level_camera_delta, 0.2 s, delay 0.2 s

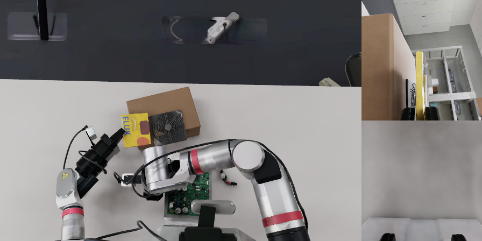R -107 1112 192, -14 99 0, 3 0 100, 48. L -231 1117 386, 63 3 77, 9 -99 -4, 6. Camera 1261, -1 93 36, 100 1 0

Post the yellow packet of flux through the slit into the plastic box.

R500500500500500500486 L501512398504518504494
